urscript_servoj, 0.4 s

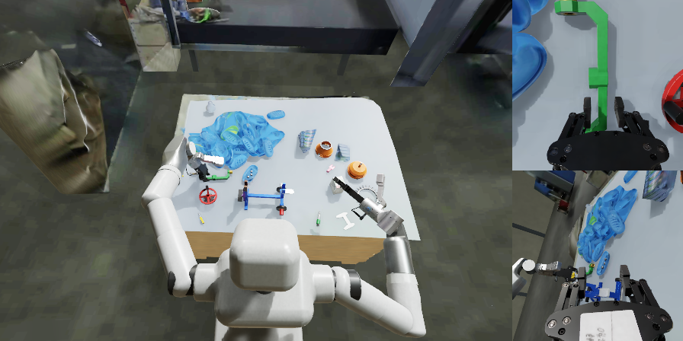R joints -29 54 28 -107 111 40 12, 438 -321 236, 78 60 -19, 18 -51 -84, 40. L joints -87 28 126 -37 -46 0 -65, 557 284 35, 3 -25 -97, -100 -7 -2, 29. Camera -122 19 1243, 51 1 -86, 3 -100 1
servoj([-0.5120, 0.9510, 0.4869, -1.8657, 1.9336, 0.7012, 0.2042]) # right
rq_move(109) # right
servoj([-1.5190, 0.4871, 2.2057, -0.6504, -0.8008, -0.0069, -1.1349]) # left
rq_move(151) # left

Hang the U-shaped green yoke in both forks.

rq_move(110) # right
servoj([-1.4760, 0.4618, 2.1982, -0.6029, -0.8114, -0.0291, -1.1255]) # left
rq_move(154) # left
